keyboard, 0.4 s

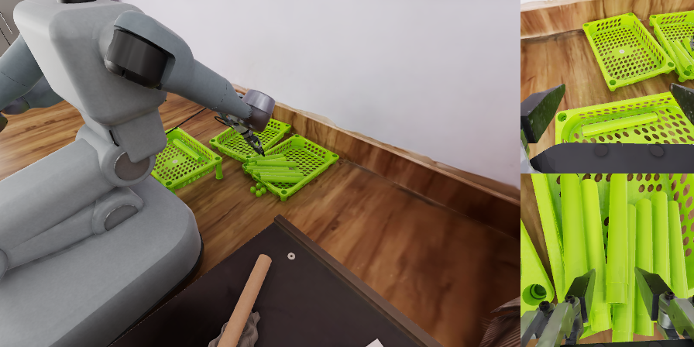R 4 738 995, 48 88 -3, 52 -31 -80, 42. L -449 486 1097, 68 57 46, 56 1 -83, 101. Camera 866, 0 66 75, 100 0 0

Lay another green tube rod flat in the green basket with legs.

R> d11 f2 s2 k1 e4
